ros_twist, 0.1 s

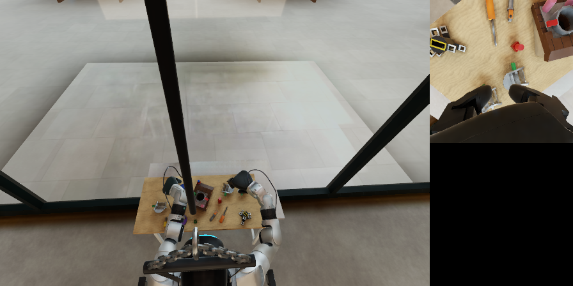R 375 -156 196, 4 21 -98, 57 80 19, 24, tips -26 63 125, -26 94 122, -58 39 54. L 437 114 139, 38 -54 -75, 77 63 -7, 49, tips 16 49 128, 16 103 126, 46 35 50. Camera -75 -17 1056, 66 -4 -75, -5 -100 1

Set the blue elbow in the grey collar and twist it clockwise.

right_twist: {linear: {x: 0.000, y: 0.000, z: 0.000}, angular: {x: 0.00, y: 0.00, z: 0.00}}
right_gripper: {position: 0.030}
right_thumb: {thumb_x: 0.000, thumb_y: 0.000, thumb_z: 0.000}
right_index: {index_x: 0.000, index_y: 0.000, index_z: 0.000}
right_middle: {middle_x: 0.000, middle_y: 0.000, middle_z: 0.000}
left_twist: {linear: {x: -0.002, y: 0.002, z: -0.024}, angular: {x: 0.00, y: 0.00, z: 0.00}}
left_gripper: {position: 0.055}
left_thumb: {thumb_x: 0.000, thumb_y: 0.000, thumb_z: 0.000}
left_index: {index_x: 0.000, index_y: 0.000, index_z: 0.000}
left_middle: {middle_x: 0.000, middle_y: 0.000, middle_z: 0.000}
